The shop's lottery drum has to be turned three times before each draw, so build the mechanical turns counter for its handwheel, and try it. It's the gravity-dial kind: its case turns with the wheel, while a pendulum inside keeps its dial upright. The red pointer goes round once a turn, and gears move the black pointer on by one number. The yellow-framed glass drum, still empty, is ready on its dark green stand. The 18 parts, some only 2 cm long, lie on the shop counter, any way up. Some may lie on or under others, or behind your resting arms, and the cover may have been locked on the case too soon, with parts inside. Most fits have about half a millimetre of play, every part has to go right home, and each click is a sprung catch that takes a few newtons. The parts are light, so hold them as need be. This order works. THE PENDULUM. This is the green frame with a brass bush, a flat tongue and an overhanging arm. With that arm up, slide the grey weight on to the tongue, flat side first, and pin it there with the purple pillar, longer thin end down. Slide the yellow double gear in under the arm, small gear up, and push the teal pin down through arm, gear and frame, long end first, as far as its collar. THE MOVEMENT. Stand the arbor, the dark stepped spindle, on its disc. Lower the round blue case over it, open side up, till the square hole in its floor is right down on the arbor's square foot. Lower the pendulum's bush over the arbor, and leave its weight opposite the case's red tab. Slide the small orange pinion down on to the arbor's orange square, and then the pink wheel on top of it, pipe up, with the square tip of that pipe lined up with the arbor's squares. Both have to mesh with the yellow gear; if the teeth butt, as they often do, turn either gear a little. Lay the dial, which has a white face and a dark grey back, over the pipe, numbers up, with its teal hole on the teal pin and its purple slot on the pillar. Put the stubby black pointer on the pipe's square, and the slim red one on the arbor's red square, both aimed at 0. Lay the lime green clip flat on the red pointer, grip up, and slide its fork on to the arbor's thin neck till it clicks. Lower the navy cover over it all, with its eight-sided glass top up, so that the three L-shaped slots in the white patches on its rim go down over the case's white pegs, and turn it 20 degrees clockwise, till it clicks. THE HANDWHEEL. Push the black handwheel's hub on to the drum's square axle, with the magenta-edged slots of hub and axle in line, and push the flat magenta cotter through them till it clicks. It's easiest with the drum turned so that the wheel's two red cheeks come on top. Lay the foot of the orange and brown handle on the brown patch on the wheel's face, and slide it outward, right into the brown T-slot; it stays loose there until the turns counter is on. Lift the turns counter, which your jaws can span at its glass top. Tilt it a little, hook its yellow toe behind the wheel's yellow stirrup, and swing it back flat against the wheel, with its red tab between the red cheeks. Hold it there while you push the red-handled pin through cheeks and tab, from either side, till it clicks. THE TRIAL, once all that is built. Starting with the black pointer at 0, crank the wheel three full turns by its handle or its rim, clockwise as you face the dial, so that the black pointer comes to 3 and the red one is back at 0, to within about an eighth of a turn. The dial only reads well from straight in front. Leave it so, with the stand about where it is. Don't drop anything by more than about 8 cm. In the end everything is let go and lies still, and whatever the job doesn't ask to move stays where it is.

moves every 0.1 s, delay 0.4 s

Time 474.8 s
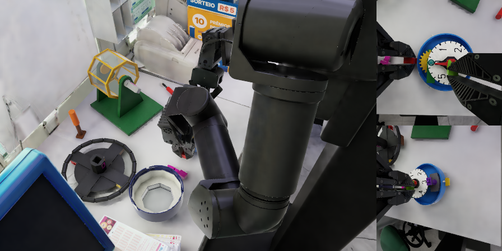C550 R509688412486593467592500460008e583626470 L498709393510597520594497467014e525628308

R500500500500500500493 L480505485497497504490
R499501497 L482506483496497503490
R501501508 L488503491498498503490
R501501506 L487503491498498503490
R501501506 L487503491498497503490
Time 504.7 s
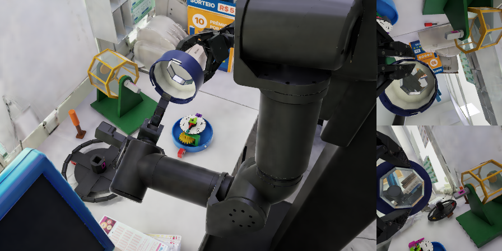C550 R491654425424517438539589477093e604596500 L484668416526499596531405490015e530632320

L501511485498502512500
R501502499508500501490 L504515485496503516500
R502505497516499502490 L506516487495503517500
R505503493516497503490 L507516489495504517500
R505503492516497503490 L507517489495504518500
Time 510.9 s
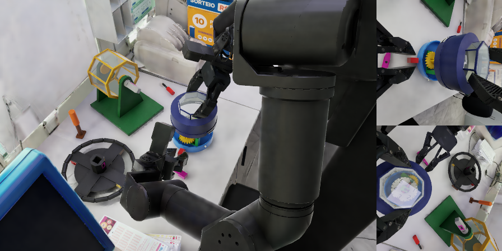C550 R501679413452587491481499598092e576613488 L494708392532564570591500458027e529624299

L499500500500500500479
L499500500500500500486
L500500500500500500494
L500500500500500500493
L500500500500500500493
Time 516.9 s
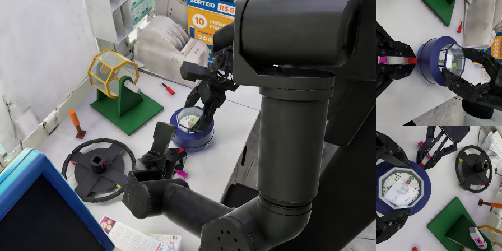C550 R499697413452587490480500598092e577616485 L494710394531564570591500459014e529625301

R500500500500500500490
R500500500500500500490
R500499501
hold
hold
hold
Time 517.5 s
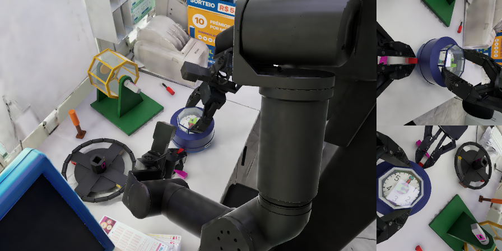C550 R499697414451587493485500599092e579617484 L494710394531564570591500459014e529625301

R500499501500504500490
R500499502500507500490
R499500502500508501490
R500500500500500500490
R500500500500500500490
hold
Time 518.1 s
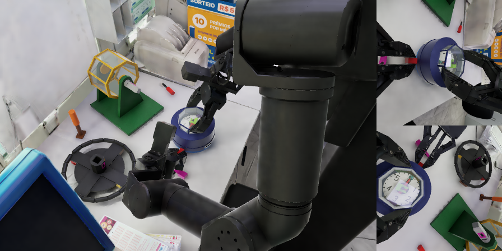C550 R500697413451587495489500599092e579618483 L494710394531564570591500459015e529625301

hold
hold
hold
R500500501500504500490
R500500501500507500490
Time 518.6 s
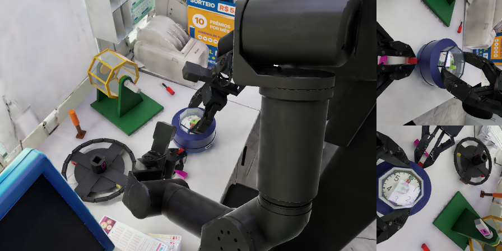C550 R501697413451587496492500600092e580619482 L494710394531564570591500459015e529625301

R500500501500508500490
R500500500500508500490
R500500500500508500490
R500500500500508500490
R501500500499507500490
R501501499499507500490
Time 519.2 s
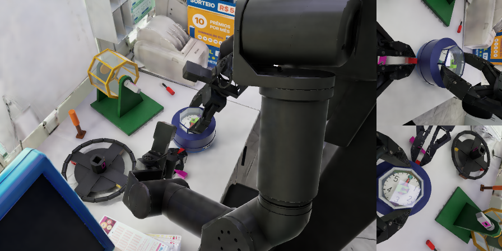C550 R501697414451587501501499600092e581620480 L494710394532564570591500459015e529625301

R501500499500508500490
R501500499500508500490
R501500499499504500490
hold
Re503502496
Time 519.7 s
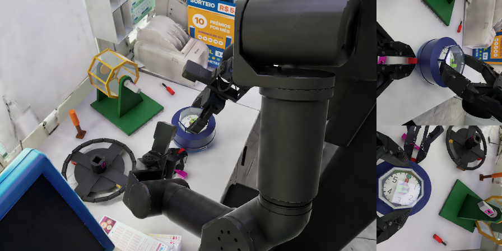C550 R500697415451587509517499599092e584623476 L495710394532564570591500459014e529625301

Re503502496
hold
hold
hold
R499500500500500500514 L499500500500500500514
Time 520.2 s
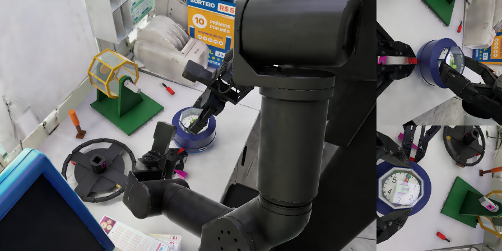C550 R501697415452587511522500598092e585624473 L495710394532564570591500459015e529625301

R499500500500500500512 L499500500500500500514
R500500499500500500510 L500500499500500500511
R502501499500500499505 L500500499500500500505
R502502499 L500500500
R502501500
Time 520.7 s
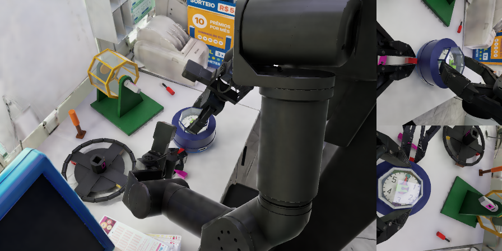C550 R500697415452587511522500598095e585624473 L494710394531564570591500459020e529625301

R502501500
hold
hold
hold
R507488498 L493486485
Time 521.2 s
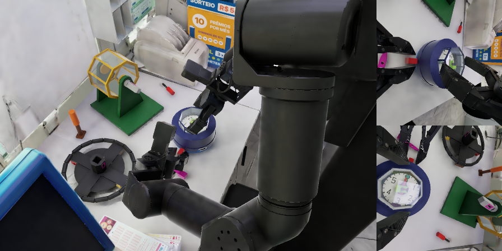C550 R500697414452587511522500597104e586624473 L494710394531564570591500459028e529625300

R514476497 L486473470
R511473502500500503500 L475477471495495502525
R505476508500501504500 L471485482492490502525
R503484508500502503500e514497503 L480488493496493501519
R493489517500503506500e516495504 L481492495496493501507
R488492527499504508500 L477493495494491501500
R485492534500506509500 L474491497494490502500
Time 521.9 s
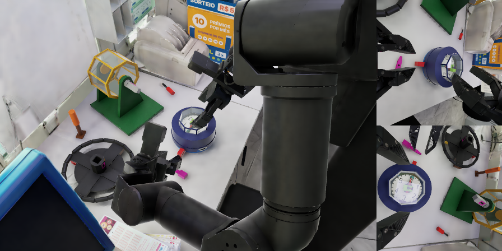C550 R504688415451586511523500597104e589623475 L487702385527567569593499464040e529621294

R490495522500504506500 L483493499497494502500
R491495520500503506500 L484493499497494501500
R486491527500503509500 L477494496494491501500
R485490533501504510500 L472490498494490502500
R492494521501503506500e510495503 L482491501497494502500
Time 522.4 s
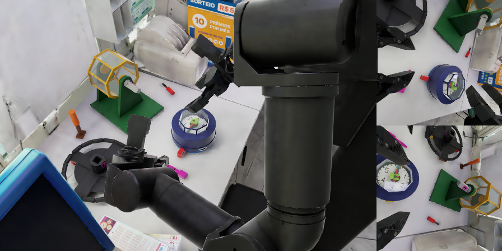C550 R499683425441580515529504596104e595619479 L475698382516574565598498479052e530620292

R493494520501502506500e511495503 L482492501497494502500
R490489526501502509500 L476492497495491501500
R489487533503503510500 L472489499495490502500
R491486532504501510500 L471489499494490502500
R492484531504500510500 L471489500494490502500
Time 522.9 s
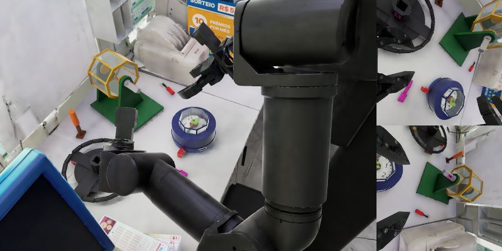C550 R493679437431571518533508594104e599615483 L465695380506580560600498493052e529621294

R493484531504500509500 L472488501495491502500
R494482530506499509500 L472489501495491502500
R495479530507498510500 L470489500494490502500
R497480527506498509500 L472489501495491502500
R498478526508496509500 L473498505496492502500
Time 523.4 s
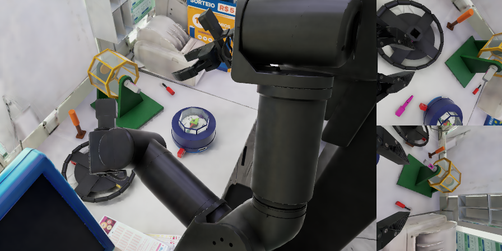C550 R487671451420556522533510594104e604610488 L451692376494587549599500512052e523623298

R499474525510494511500 L474509507495492501500
R500484517507496507500 L484507507497495500500
R502487512507494505500 L493500506
R502477511510491507500 L498499502
R505476511512490507500e508478510
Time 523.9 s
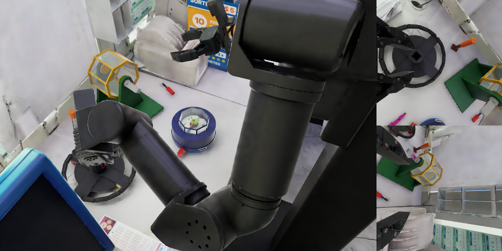C550 R484658465410536523526504596104e607601494 L437690375484591537596505529052e515624305

R506477506512489507500e507479509
R508481502512488505500
R508482499513487505500
R510484497513487504500
R512489495512487503500
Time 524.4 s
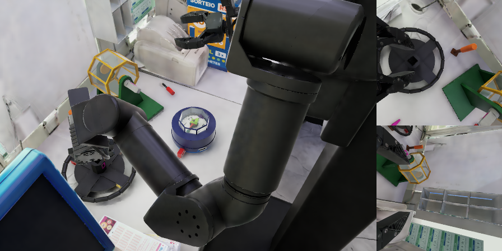C550 R485647470403520514512490599104e610592499 L434691376483592535595506532052e512625309

R513491493512487502500
R514494492512487501500
R515497490511486500500
R516500489511485500500
R517502488511485500500
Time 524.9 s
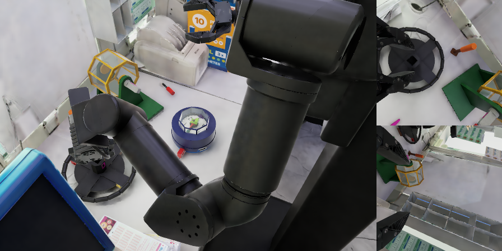C550 R490639467401511494491468594104e611581504 L435691377483592535595505532052e512625309

R517503488511486499500
R518504487512486499500
R518504486512485499500
R517504487510486498500
R513503490508489499500
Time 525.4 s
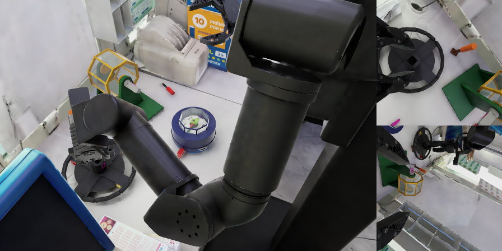C550 R499639460406514470467450580104e610571507 L434691377483592535595505532052e512625309

R511502491507491500500
R506500494504495500500
R504499496503496500500
R505500495504495499500
R505500495504495499500
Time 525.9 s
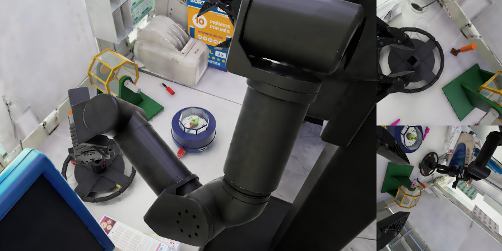C550 R508642454415523452449438560104e609565508 L434691377483592535595505532052e512625309

R505500495503495500500
R505501495503495500500
R505501496504495500500
R504500498503496500500
R502499499
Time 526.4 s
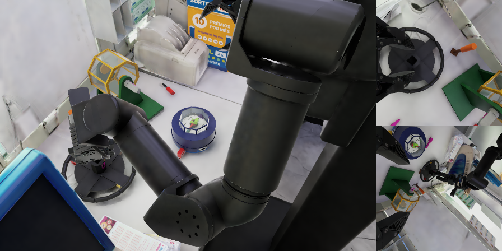C550 R511643451420527447444435552104e609562509 L434691377483592535595505532052e512625309

hold
hold
hold
L500503501
L499506502
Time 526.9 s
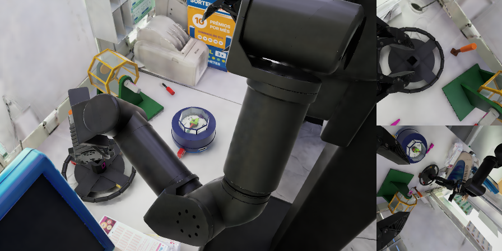C550 R513643449423529444441434546104e609561509 L434691377483592535595505532052e512625309

L499507503
L500505503
L500505503
L499506503
L499506503
L500505503
L500505503
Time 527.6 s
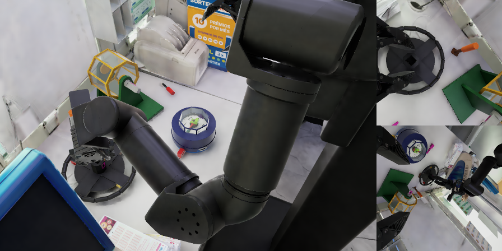C550 R513643449423529444441433546104e609561509 L434694377483592535595506532052e512625310

L500506503
L499506503
L499505503
L500502502500500500476
L501500502500500500476
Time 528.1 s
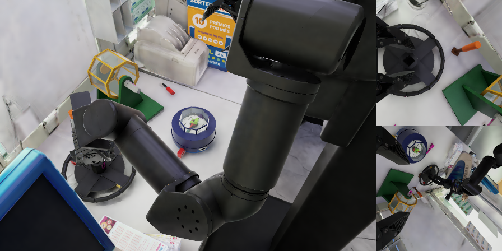C550 R513643449423529444441433546104e609561509 L434697378483592535595506532052e512626312

L500500501500500500482
L500499501500500500489
L500499501500500500489
L500499501501501500489
hold
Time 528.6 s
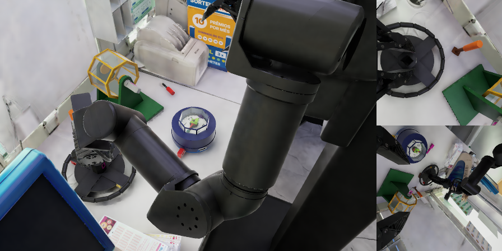C550 R513643449423529444441433546104e609561509 L433699379483592535595506532040e512626313

hold
L499500498
hold
hold
hold
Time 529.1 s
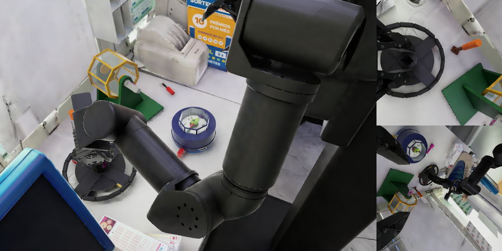C550 R513643449423529444441433546104e609561509 L434699380483592536595505531040e512626313

hold
hold
R490503493500500500460 L501485502500501501490
R480507486500500500460 L502470503501503501490
R481503487499500501460 L501471505501504502490
R482503488499500501463 L503479506502508503490
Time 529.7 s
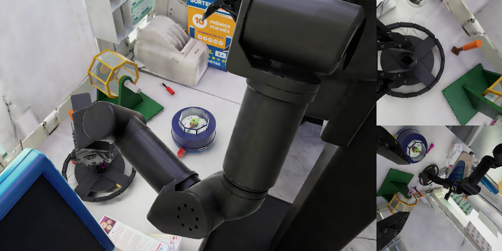C550 R513643449423529444441433546104e609562509 L433699379483592536595505531040e512626312

R480506487500501500479 L509482511503514504490
R486503491500501500489 L512485510504516504490
R495498496 L513488510504517504490
L513490509504517505490
L513489510504517505490
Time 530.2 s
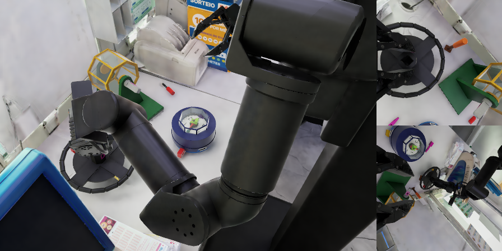C550 R505646444424531443440433545054e609569508 L435688382484590540597507522040e510624308

L513489510504516505490
L513489510504517506490
L513489510504517507490
L513490510504516507490
L514490511504516507490
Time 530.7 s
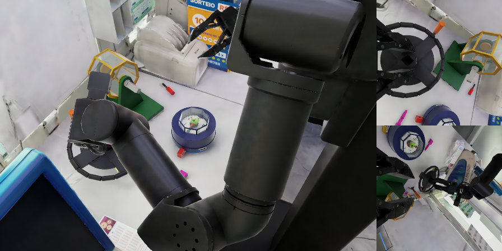C550 R503647442423530443440433545047e609573507 L442681388491586551598515492040e511620299

L515490511504516507490
L515490510505516507490
L515490510505516507490
L514490510504515508490
L514488512505515508490
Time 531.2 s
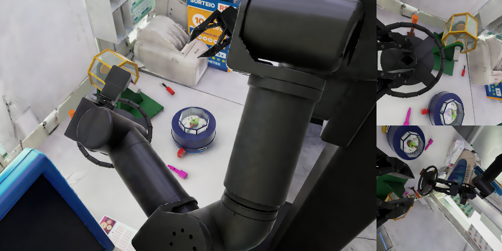C550 R503647442423530443440433545047e609573507 L449675395498580559589529464040e510616294

L514488512505516509490
L514488511505515509490
L514487512505515509490
L514487512505515509490
L514486513505515510490
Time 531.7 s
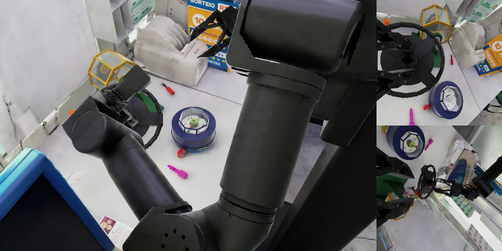C550 R503647442423530443441433545047e609573507 L457669400505575566569545443040e507613291

L514486513506515510490
L515486513506514510490
L515486512505514510490
L517484513506515510490
L517483514507515510490
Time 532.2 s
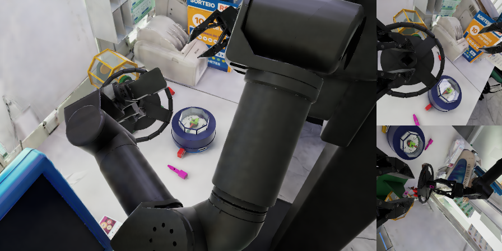C550 R503647442423530444441433545047e609573507 L465663406512571570542560432040e504611291

L515485513506513509490
L513487512505511508490
L511488511504509506490
L507491508503505503490
L505493507503504503490
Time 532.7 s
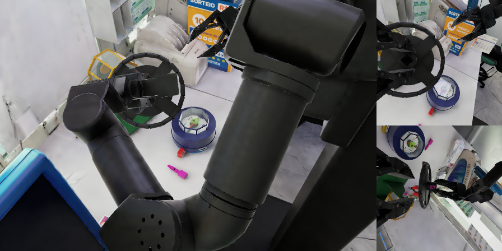C550 R503647442423530444441433545047e609573507 L474656411518567572511572431040e500610293

L507493506503505503490
L508492507503505503490
L506493506502504503490
L507493506503504502490
L507493506503504503490
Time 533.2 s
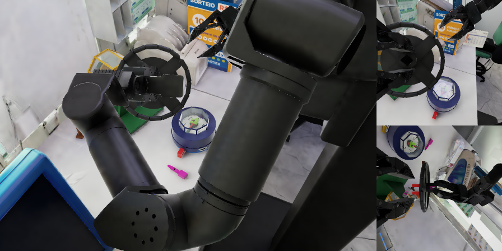C550 R503647442423530444441433545047e609573507 L478653414521566572495575434040e498610296

L506494506502503502490
L504495505
L502497503
L502497502
L502498502
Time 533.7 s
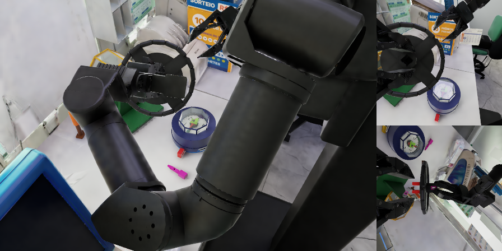C550 R503647442423530444441433545047e609573507 L480651416523565573487576436040e497610297

L501498502
L501498502
L501498502
hold
hold
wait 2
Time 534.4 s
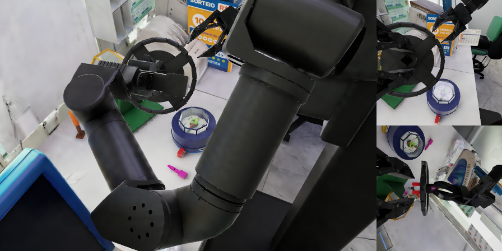C550 R503647442423530444441433545047e609573507 L481650417523564573486576437040e496611297

R497501498
R495502497
R494502496
R496501498
R496501498
R495502498
R494502496
R496502498
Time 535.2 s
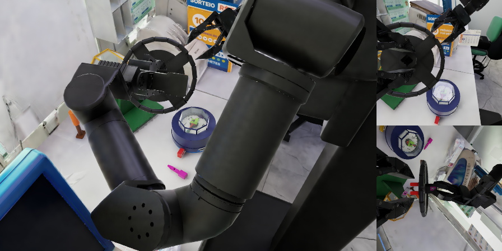C550 R501647441423530444441434545047e609575507 L481650417524564573486577437040e496611298

R496502498
R495503498
R494503497
R496502499
R496502499
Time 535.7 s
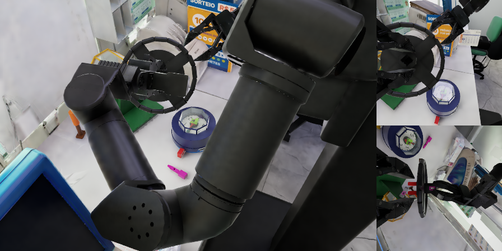C550 R499648439423530443441434546047e609578506 L481650417524564573486577437040e496611298

R495503498
R494503497
R496502499
R498501500500500500477
R499501501500500500477
